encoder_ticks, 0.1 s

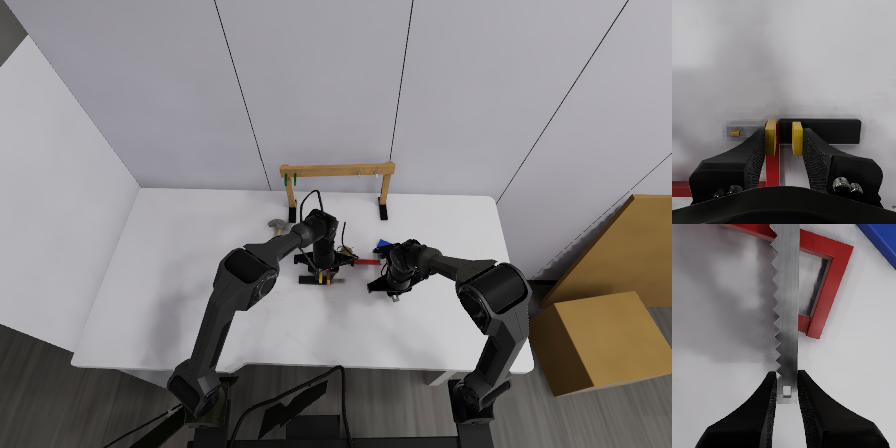R joints 29 104 -53 -4 42 18, 265 -157 49, 0 0 -100, 22 -97 0, 17. L joints -38 132 -98 -5 68 -31, 322 37 38, -20 1 -98, 6 100 0, 32. Camera -120 3 1015, 53 0 -85, -1 -100 -1
2379,3228,1440,2006,2522,2251,17,1616,3550,932,1986,2819,1694,32

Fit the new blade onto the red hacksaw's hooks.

2375,3249,1387,2013,2550,1951,0,1615,3557,924,1985,2828,1694,24
